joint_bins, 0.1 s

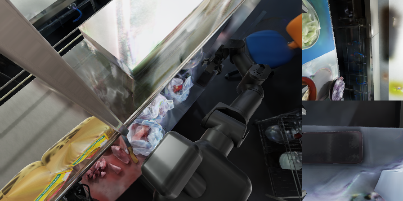R joints 21 -70 -12 -47 28 -46 60, 205 -699 77, 1 2 -100, 100 5 1, 107. L joints 18 14 21 -126 11 35 -28, 462 334 217, 93 -25 -28, -26 -97 -1, 107. Camera 149 18 1108, 21 -24 -95, -76 -65 0

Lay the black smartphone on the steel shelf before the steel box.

125 128 131 129 130 127 127 255 128 128 128 128 128 128 128 255
